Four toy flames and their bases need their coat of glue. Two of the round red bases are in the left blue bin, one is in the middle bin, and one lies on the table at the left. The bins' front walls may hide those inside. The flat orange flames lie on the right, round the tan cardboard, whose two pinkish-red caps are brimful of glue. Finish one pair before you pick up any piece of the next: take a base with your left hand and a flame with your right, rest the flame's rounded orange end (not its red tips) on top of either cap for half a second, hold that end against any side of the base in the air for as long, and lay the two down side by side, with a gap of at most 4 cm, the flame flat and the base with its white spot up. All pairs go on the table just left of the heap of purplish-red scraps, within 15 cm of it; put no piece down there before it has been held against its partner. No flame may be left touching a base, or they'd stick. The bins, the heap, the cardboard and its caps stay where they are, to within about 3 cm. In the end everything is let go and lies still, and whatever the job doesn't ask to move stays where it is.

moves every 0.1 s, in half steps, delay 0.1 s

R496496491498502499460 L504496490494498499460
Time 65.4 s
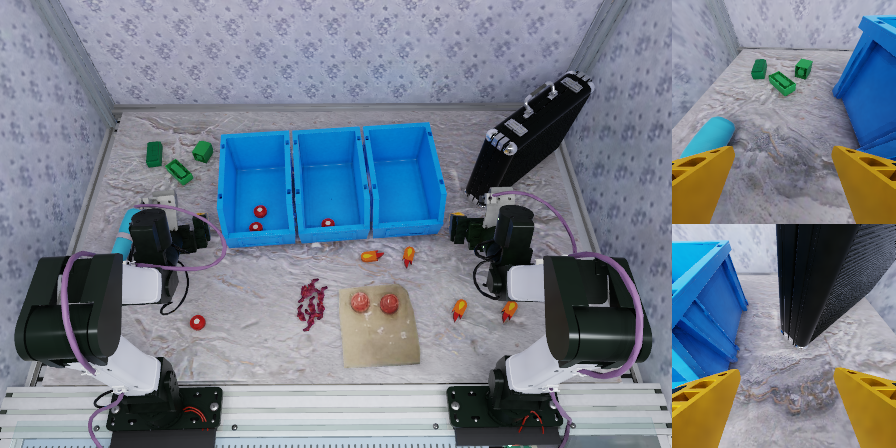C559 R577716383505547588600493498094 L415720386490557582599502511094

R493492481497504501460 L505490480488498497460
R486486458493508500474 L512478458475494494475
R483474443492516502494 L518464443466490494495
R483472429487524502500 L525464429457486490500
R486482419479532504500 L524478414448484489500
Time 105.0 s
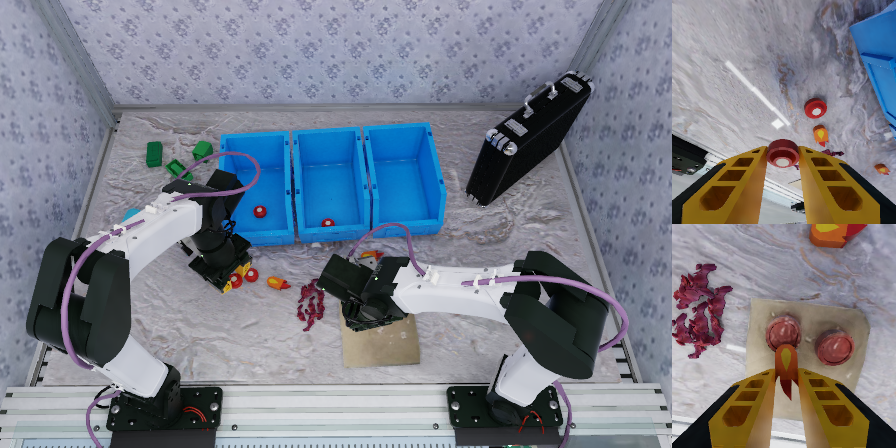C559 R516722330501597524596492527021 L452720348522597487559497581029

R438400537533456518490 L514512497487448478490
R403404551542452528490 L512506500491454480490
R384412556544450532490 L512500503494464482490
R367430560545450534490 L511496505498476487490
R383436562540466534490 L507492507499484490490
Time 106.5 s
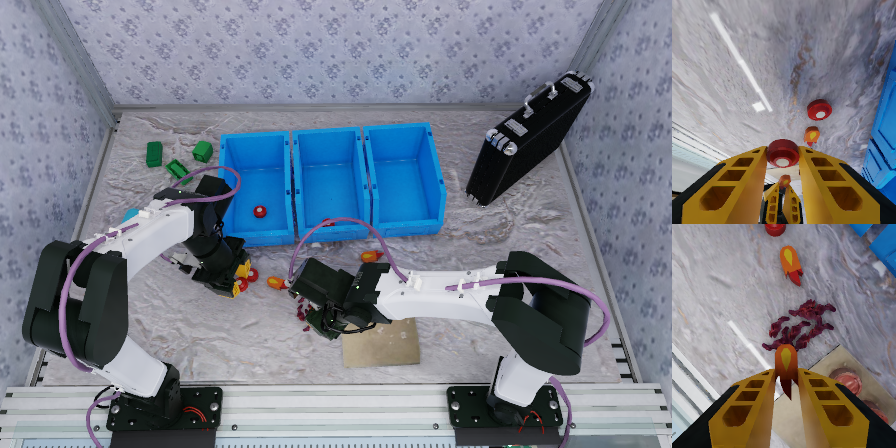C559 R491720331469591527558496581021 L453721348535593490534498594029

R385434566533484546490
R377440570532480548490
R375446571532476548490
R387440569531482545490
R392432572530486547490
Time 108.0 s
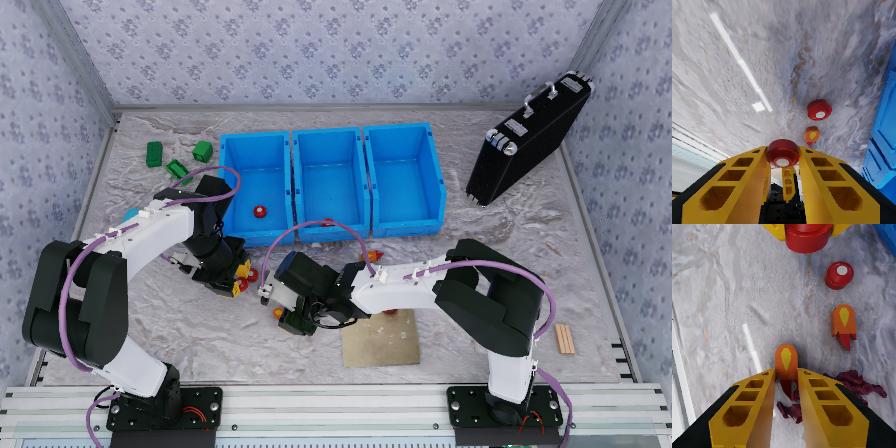C559 R476726333448584516533502594021 L453721348536593490534498594029

R429426567527506536490
R430428568527508533490
R432428566527508533490
R436434562525508532490
R450446547521506527490
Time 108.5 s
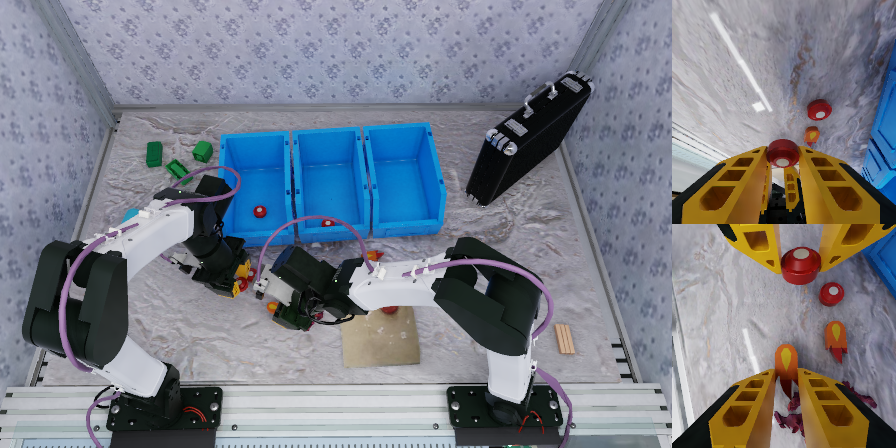C559 R472722337443580520534500594021 L453721348536593490534498594029

R465464535516504519490
R474474524512504515490
R478480517509502512490
R484484511506502509490
R490488505503500507490
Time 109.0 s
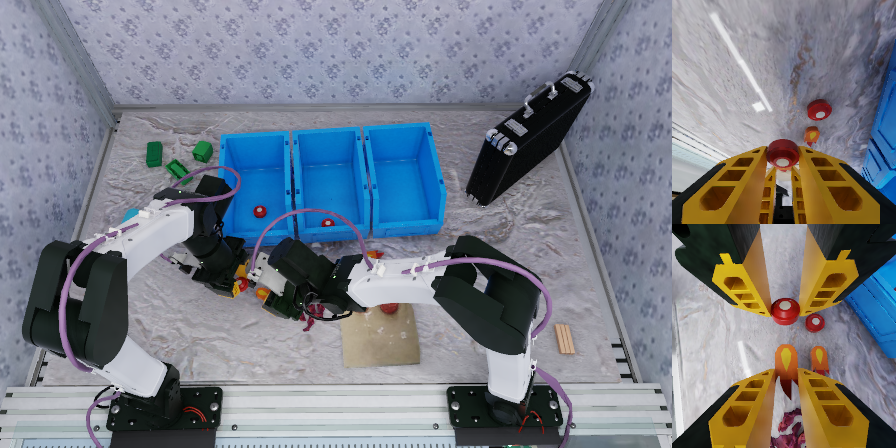C559 R468719341438574526535497593021 L453721348536593490534498594029

R496494502
hold
hold
R502502497
R502502497
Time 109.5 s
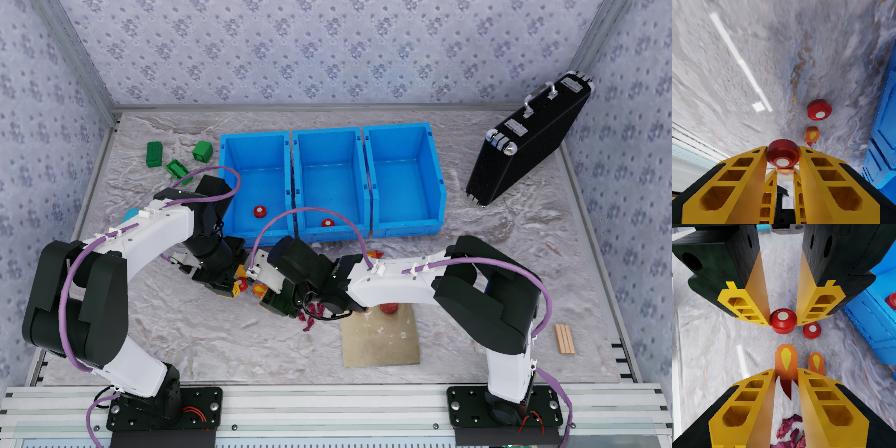C559 R467718342437572527536496593021 L454721348536593490534497594029

R502502497
R502502497
R502502497
R502502497
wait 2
L505502499
L511504497
L516504496
L518506494
L518506494
L518508494
L513508494
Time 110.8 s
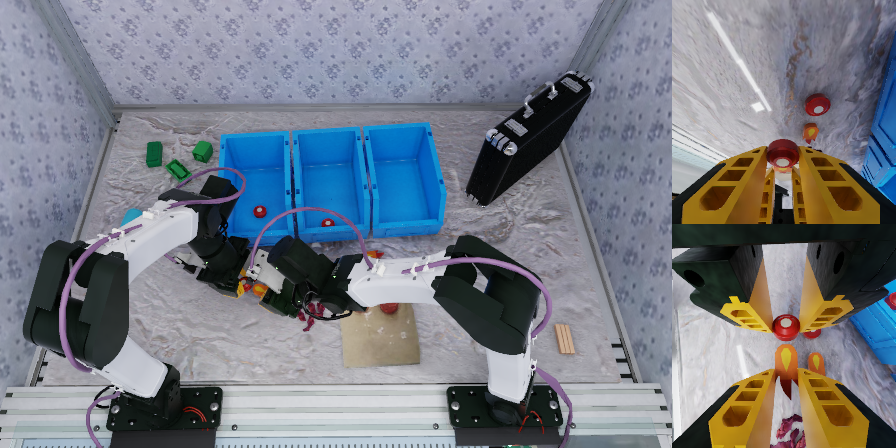C559 R467718342437572527536496593021 L456721348536593491534496594029

L509508494
L506508494
L504508493
L504506493
L504506493
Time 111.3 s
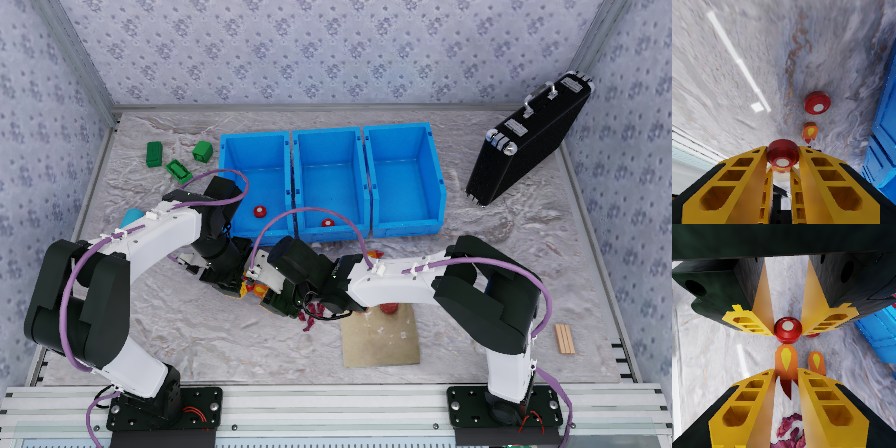C559 R468718341437573527536496593021 L457722348535593491533497594029

L501504494
L500502496
R497496501 L500500496
R497496501
R497496501 L500500496
R497496501
R497496501
R497496501
R497496501
R497496501
R497496501
R497496501
R497496501
R497496501
R504500498 L499510497
R513504494 L497520498
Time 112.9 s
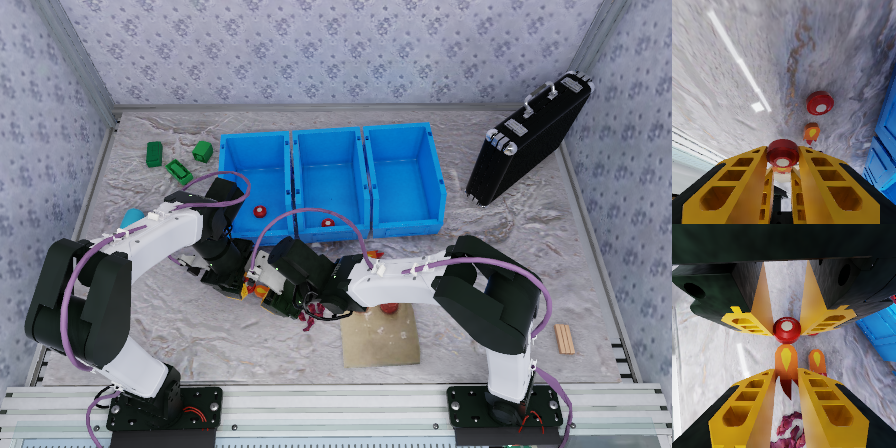C559 R468719341437573527536496593021 L457723347535593490533497594029

R521516489 L497538498504502509490
R527526486 L498546508511502516490
R522516490 L498534518514500516490
R513512494499500497490 L494524529517496515490
R505510499500500496490 L488516535518494513490
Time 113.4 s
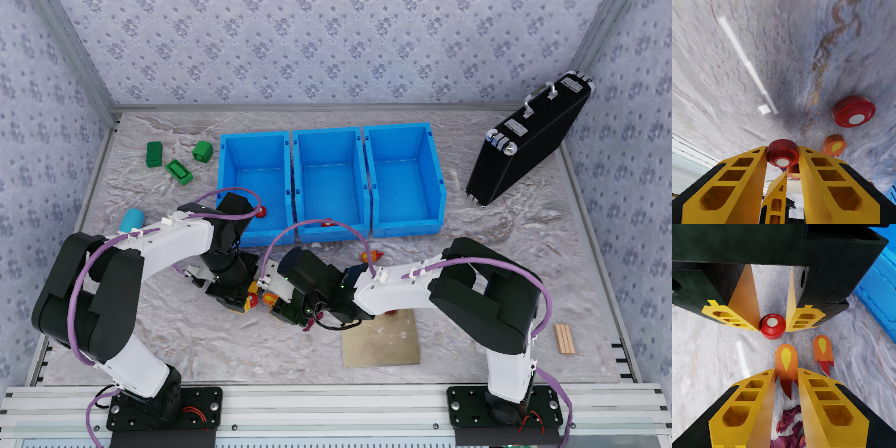C559 R471724339437573527536496593021 L458729343530594486536502593029

R507518497498500492490 L488516530517496515490
R509524496496500491490 L489516526515496514490
R509530496496500488490 L489514526513496510490
R510536499495500485490 L489512526512496507490
R509542496493500481490 L489512526512496507490
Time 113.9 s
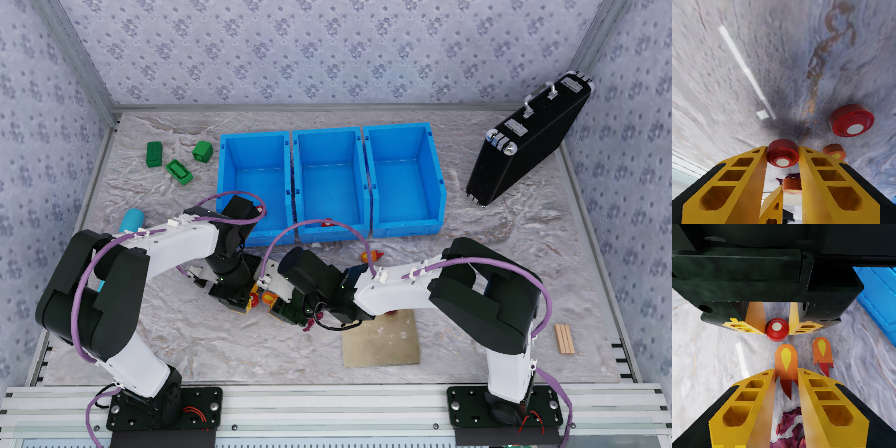C559 R471724340437573527536496593021 L458732344526596489536501593029

R508538498494500482490 L490510524510496506490
R508534498494500482490 L488512523510496506490
R511534497496502484490 L490512524511496505490
R514534497494502482490 L488510523511496505490
R515532498494502482490 L490506524511496505490
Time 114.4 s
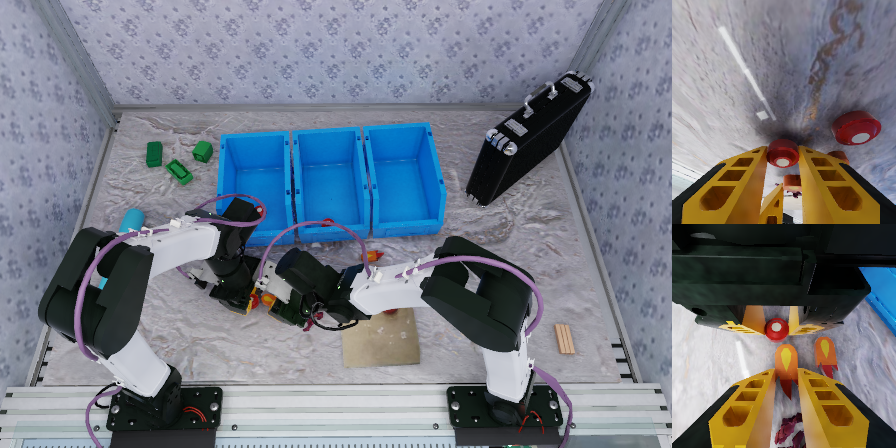C559 R471727340438574526536497593021 L457734343526596489536501593029

R514528497495500485490 L491504527511496505490
R514526497495500485490 L489502526510496506490
R514528497495500485490 L490502524510496506490
R515526495495500485490 L490502524510496506490
R515520495496500488490 L491500523509496505490
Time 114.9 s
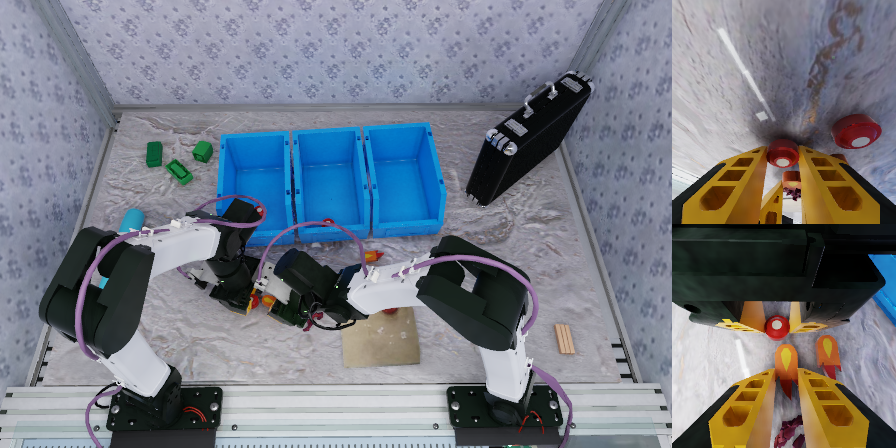C559 R471728340440576525535497593021 L457734345525596491536500593029

R514512497498502492490 L494500517508496502490
R508506498 L495500511
R504502500 L498498508
L498498503
hold
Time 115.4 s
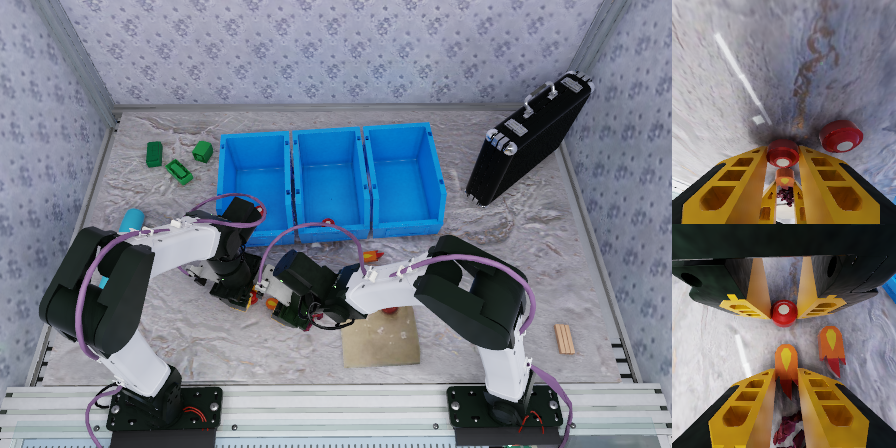C559 R472730339443578525535497593021 L456734347524597494535497594029

hold
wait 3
R501502498498500499514 L501498498498500499514
R501502498498500499511 L501498498498500499509
R501502498498500499510 L501498498498500499508
R497498501
